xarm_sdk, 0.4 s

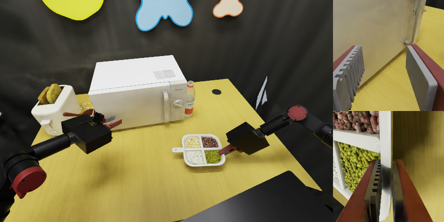R 358 -367 52, 21 62 -76, -26 -71 -65, 7. L 565 16 196, 51 -80 -32, -84 -54 0, 32. Base. Head -20 43. Camera 102 -22 638, 68 -25 -69, -36 -93 -1
right.set_servo_cartesian([358.1, -367.5, 52.2, -139.2, 0.4, -19.5])
right.set_gripper_position(86)
left.set_servo_cartesian([564.9, 15.7, 195.8, -179.4, -71.3, -58.0])
left.set_gripper_position(384)
base.move(0.0, 0.0, 0.0)
head.move(-20.1, 42.9)

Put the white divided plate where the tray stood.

right.set_servo_cartesian([346.6, -340.6, 26.0, -139.1, 0.4, -13.9])
right.set_gripper_position(0)
left.set_servo_cartesian([565.1, 15.8, 196.0, -179.5, -71.3, -57.9])
left.set_gripper_position(385)
head.move(-20.0, 42.8)
